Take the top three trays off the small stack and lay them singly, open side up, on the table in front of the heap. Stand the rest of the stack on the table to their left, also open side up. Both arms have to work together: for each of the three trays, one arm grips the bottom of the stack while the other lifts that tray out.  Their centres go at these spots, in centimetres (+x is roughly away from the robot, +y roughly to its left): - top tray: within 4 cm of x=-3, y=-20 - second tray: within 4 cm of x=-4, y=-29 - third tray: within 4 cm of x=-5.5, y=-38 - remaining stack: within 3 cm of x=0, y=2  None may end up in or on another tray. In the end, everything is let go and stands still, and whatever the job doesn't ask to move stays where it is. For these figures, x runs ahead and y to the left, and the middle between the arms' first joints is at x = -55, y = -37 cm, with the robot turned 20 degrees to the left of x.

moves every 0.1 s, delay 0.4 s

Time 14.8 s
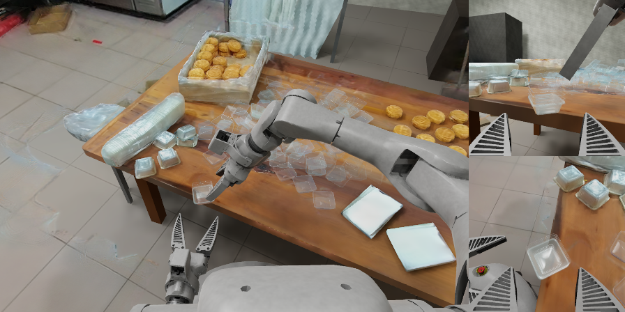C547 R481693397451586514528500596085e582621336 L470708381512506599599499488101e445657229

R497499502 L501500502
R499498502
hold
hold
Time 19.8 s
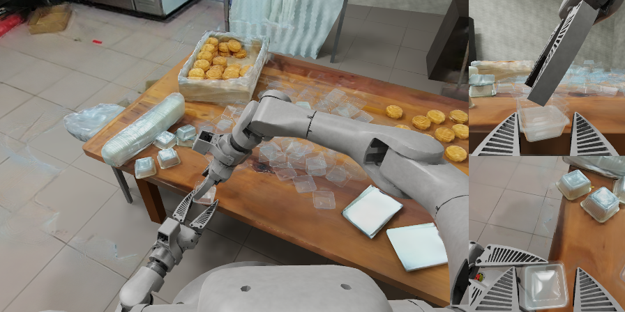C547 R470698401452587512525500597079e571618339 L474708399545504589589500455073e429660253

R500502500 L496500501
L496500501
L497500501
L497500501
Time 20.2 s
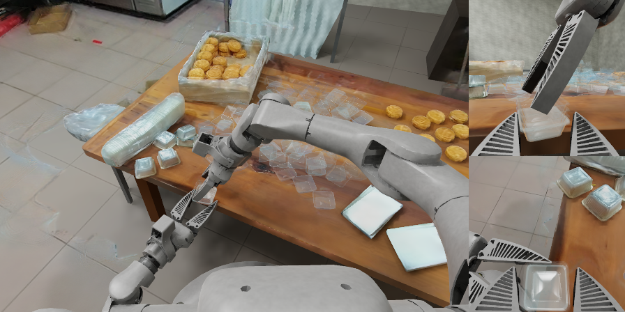C547 R470700401452587512524500597079e571618339 L474708399552504585585501448073e425659257

L498500500
L498500500
hold
hold
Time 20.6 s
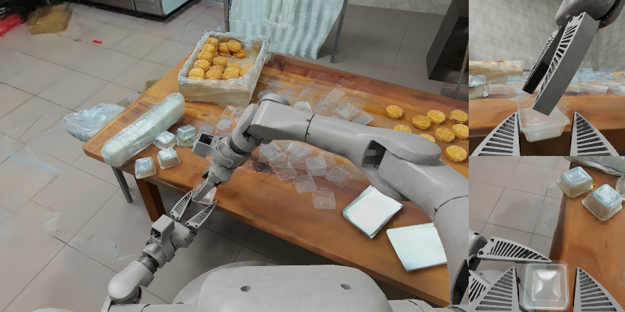C547 R470700401452587512524500597079e571618339 L474708400552504585585501448073e425659257

hold
R500500500500500500473
R500500500500500500473
R500500500500500500490
R501501500
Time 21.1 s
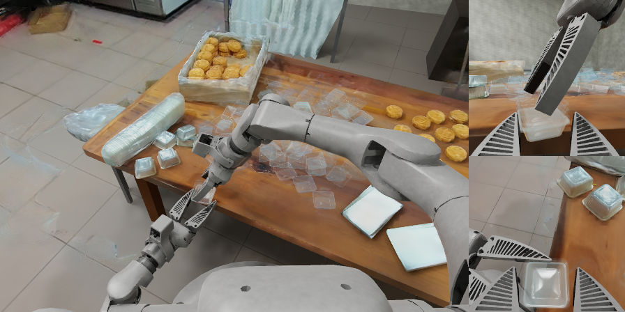C547 R470701401452587512524500597079e571618339 L473708400552504585585501448073e425659257

hold
hold
R501496499
R501490499
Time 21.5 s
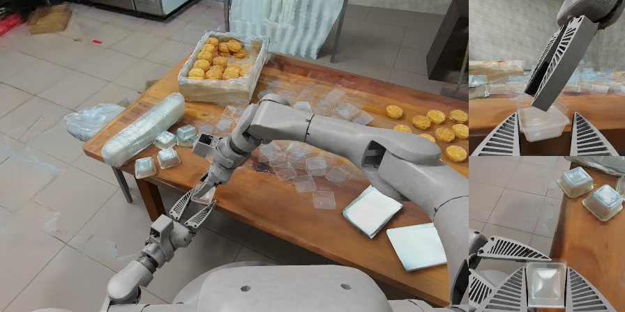C547 R470700401451587512524500597053e571618339 L473708400552504585585501448073e425659257

R501482500
R500475503
R499482503
R499491502
R499495501
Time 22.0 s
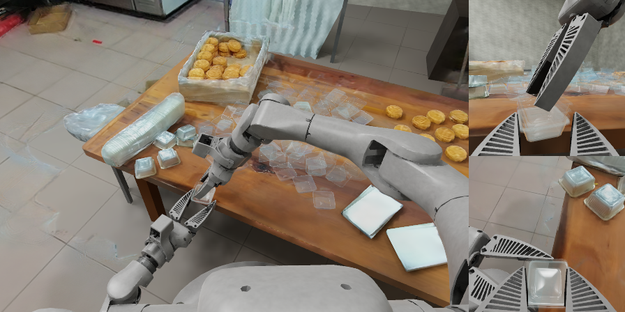C547 R470699400452587512524500597053e571618339 L473708400552504585585501448073e425659257

R499495501
R499494501
R500496501
R500498501
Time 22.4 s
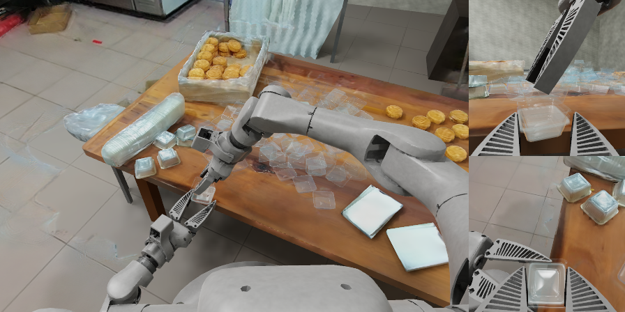C547 R471695401452587512524500597053e571616340 L473708400552504585585501448073e425659257

hold
hold
hold
hold
